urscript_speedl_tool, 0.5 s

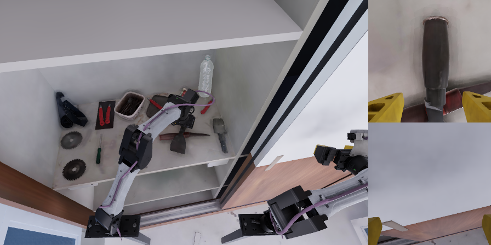R 512 596 306, -2 54 84, 100 4 -1, 94. L 4 829 566, 5 95 32, 96 5 -28, 55. Camera 906, 1 82 57, 100 -1 0

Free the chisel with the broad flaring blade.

speedl(in_tool([0.000, 0.000, 0.000, 0.00, 0.00, 0.00]), a=5) # right
rq_move(0) # right
speedl(in_tool([0.000, 0.000, 0.000, 0.00, 0.01, 0.01]), a=5) # left
rq_move(106) # left
